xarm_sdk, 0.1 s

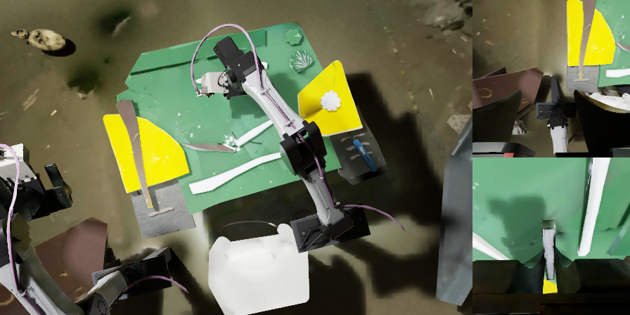R 468 -173 45, 7 7 -100, 99 -11 7, 13. L 272 358 317, 48 0 -88, 1 -100 0, 86. Camera 163 -63 1210, 9 -2 -100, -25 -97 -1
right.set_servo_cartesian([468.2, -173.5, 44.9, 176.3, -4.2, 83.8])
right.set_gripper_position(126)
left.set_servo_cartesian([271.8, 357.9, 317.4, 179.8, -28.7, 0.5])
left.set_gripper_position(837)

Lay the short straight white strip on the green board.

right.set_servo_cartesian([472.2, -171.6, 36.1, 176.9, -6.5, 89.4])
right.set_gripper_position(81)
left.set_servo_cartesian([271.7, 357.9, 317.2, 179.7, -28.6, 0.5])
left.set_gripper_position(849)
